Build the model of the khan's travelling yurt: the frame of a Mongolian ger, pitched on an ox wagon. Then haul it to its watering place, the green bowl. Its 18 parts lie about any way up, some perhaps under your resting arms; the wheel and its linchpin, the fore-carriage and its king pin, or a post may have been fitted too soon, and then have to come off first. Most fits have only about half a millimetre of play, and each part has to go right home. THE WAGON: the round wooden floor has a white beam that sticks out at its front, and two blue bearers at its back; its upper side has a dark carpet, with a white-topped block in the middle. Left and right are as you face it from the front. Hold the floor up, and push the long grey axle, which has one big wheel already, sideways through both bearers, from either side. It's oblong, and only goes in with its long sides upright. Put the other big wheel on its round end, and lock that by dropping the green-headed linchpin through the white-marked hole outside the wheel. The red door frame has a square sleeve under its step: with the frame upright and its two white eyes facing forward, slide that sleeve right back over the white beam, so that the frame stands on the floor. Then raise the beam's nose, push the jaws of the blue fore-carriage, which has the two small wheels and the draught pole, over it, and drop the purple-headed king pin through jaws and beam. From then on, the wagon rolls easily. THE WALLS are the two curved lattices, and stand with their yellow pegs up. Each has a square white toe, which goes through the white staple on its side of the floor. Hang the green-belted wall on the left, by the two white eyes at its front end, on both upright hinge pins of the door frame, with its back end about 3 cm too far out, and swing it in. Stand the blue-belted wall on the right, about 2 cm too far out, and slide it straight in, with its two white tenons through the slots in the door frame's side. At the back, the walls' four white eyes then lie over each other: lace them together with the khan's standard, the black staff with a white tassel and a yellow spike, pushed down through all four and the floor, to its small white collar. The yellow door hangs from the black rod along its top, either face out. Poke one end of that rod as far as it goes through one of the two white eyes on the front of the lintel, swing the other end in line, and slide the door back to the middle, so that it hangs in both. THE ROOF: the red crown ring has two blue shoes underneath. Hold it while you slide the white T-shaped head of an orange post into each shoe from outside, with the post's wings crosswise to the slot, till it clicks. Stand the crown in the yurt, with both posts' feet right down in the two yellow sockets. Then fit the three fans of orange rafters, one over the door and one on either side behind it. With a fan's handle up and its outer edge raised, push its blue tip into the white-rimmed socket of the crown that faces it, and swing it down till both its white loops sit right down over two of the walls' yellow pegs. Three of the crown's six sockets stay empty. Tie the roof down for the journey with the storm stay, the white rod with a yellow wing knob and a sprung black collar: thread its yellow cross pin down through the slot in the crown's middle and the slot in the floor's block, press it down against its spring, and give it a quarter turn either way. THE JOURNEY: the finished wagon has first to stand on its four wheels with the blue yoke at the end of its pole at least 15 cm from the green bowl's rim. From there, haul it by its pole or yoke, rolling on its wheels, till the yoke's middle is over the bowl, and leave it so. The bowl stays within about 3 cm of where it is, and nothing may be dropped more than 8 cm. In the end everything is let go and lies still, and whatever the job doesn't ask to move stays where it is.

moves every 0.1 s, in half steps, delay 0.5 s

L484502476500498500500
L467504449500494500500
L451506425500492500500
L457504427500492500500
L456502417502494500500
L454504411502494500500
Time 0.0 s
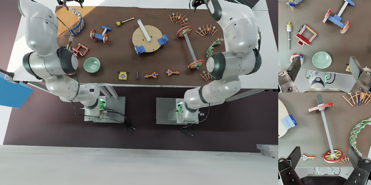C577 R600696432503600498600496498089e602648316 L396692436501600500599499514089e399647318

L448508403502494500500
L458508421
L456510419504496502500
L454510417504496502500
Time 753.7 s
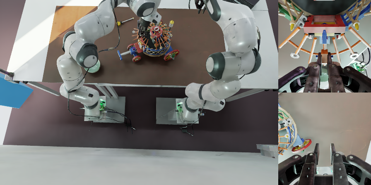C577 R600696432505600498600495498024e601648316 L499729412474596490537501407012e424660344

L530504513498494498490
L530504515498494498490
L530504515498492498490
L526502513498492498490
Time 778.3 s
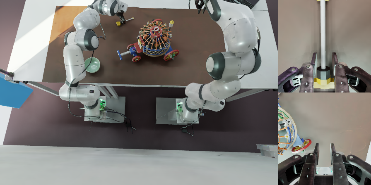C577 R600696432505600498600495498024e601648316 L464787493518598508544500410031e409694379

hold
hold
L500500498498500500469
L500500498498500500469
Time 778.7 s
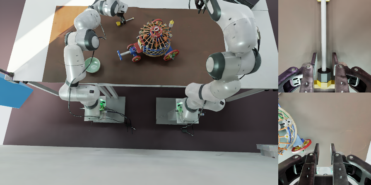C577 R600696432505600498600495498024e601648316 L464788494517598509544500410031e410695379

L500500498498500500471
L500500496498500500487
L498500496498500500492
L498500496498500500492
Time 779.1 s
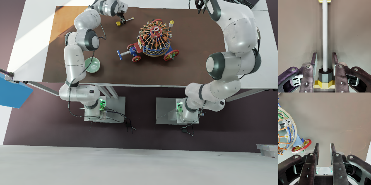C577 R600696432505600498600495498024e601648316 L464788494518598509544500410021e410695379

L498500496498500500492
hold
hold
hold
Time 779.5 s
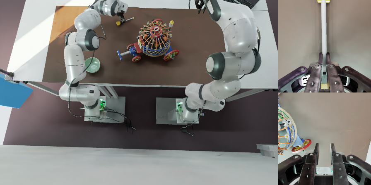C577 R600696432505600498600495498024e601648316 L464788494518598509544500410008e410695379

hold
L500452498
L500406498
L510364494502504500492
L520336488504508500492
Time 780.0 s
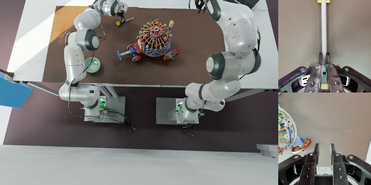C577 R600696432505600498600495498024e601648316 L464788494517598508544500410008e410695379

L541336473506516502492
L555348463508524502492
L575368449512534504492
L585384444516542508492
L591398434518548510492
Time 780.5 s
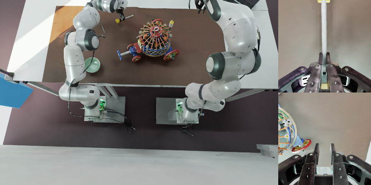C577 R600696432505600498600495498024e601648316 L464774495517598509543501410008e411691377

L592406426520552512492
L588414416522554514492
L582420410522556516492
L568432413522552516492
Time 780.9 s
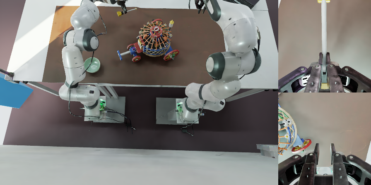C577 R600696432505600498600495498024e601648316 L474752490518598512533505406008e413684372

L556442419520548514492
L545454427520542512492
L541460431520542512492
L541464431522542512492
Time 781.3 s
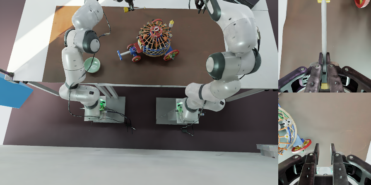C577 R600696432505600498600495498024e601648316 L491738481517597517510515402008e417677366

L539466433520540510492
L539466427520542510492
L540466425522542510492
L533470429522540510492
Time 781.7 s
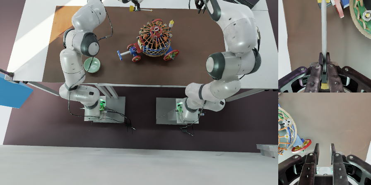C577 R600696432505600498600495498024e601648316 L501729471516597520490522403008e419671360

L534472425522540512492
L534472421524542512492
L527476427522538510492e495454428
L528476423522540510492
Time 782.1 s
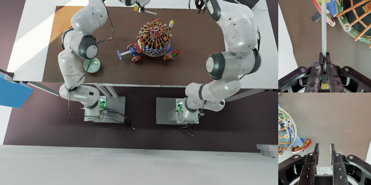C577 R600696432505600498600495498024e601648316 L510723460518595524470529409008e420665354

L526476416524542512492
L520480424520538510492
L518480418520540510492
L518480414520542510492
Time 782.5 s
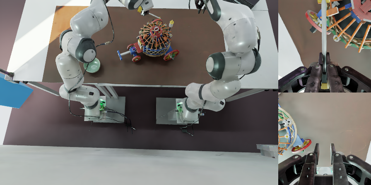C577 R600696432505600498600495498024e601648316 L517718451519594528454534418008e420661347

L514484422518538508492
L514486414518540508492
L514486408520542508492
L510490420518536506492
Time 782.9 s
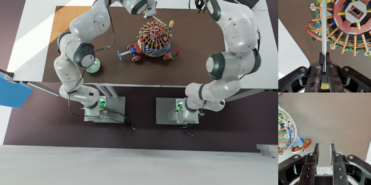C577 R600696432505600498600495498024e601648316 L522714442519593532441537428008e420657341

L506492412518538506492
L504494406520542508492
L498498422518536506492
L496500414520538508492
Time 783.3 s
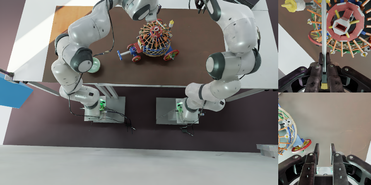C577 R600696432505600498600495498024e601648316 L527710432522591535428539443008e419654334

L494502410520542508492
L492504424518534508492
L490508418520536508492
L490510412522540508492
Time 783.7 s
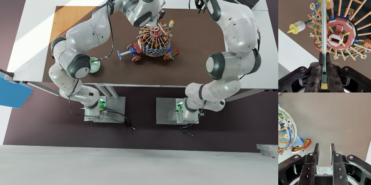C577 R600696432505600498600495498024e601648316 L531707420526589538417541462008e417651324

L489512426518534506492
L484518420520536508492
L480522416522540508492
L477520434518532506492
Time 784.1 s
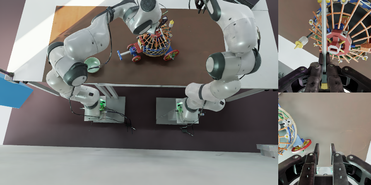C577 R600696432505600498600495498024e601648316 L533706410529587539411540477008e416649316

L473530429520534506492
L469536427522538506492
L471534439520532504492
L467550443518528504492
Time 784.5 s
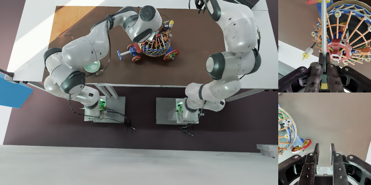C577 R600696432505600498600495498024e601648316 L536707397534586538407537499008e414647307

L467560449518526504492
L469562455516524504492
L469566467512518502492
L468560479510512502492
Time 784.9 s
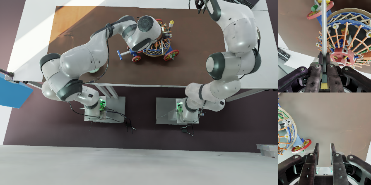C577 R600696432505600498600495498024e601648316 L536711387538584538407534517008e411647300

L470554489508508500492
L472546493508508500492
L474540493508506500492
L478534494508506500492
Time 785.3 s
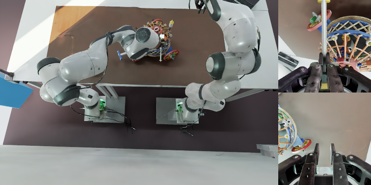C577 R600696432505600498600495498024e601648316 L535718381540584538409531527008e410647297

L480532494508506500492
L482530496508506500492
L482530496508506500492
L482532498508506500492
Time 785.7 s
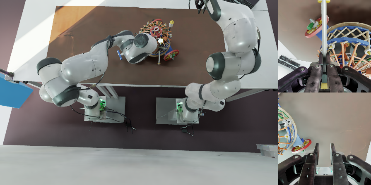C577 R600696432505600498600495498024e601648316 L534725380540583538409530529008e410647297

L482526498508506500492
L484522500508506500492
L484516502508506500492
L486514502508506500492
